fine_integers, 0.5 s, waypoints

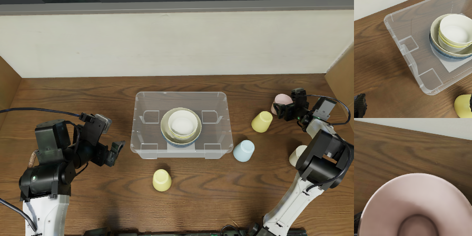R 539 -483 75, 83 25 -51, 29 -96 0, 79. L 290 214 287, 67 -38 -64, -49 -87 0, 92. Camera 21 20 883, 49 -2 -87, -3 -100 1
53874,-48330,7456,-25795,-3790,-14771,7891,28978,21355,28684,25750,-6750,12052,9242

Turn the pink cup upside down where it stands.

54181,-48589,8278,-25851,-3862,-14988,7276,29005,21362,28680,25751,-6733,12065,9264
